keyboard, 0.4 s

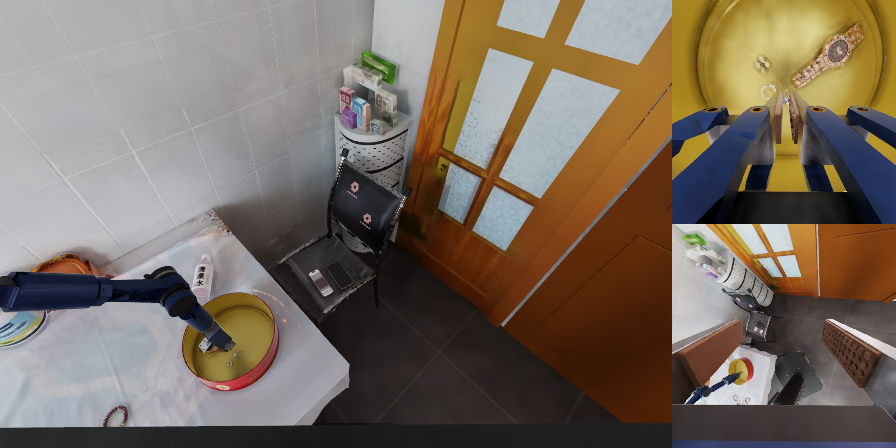R 510 253 222, -1 84 55, 76 36 -54, 75. L -333 956 367, 4 99 11, -74 -5 67, 7. Base. Camera 1013, -1 75 66, 100 1 0

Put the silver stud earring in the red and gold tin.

L> d48 f30 w9 i2 l1 x6
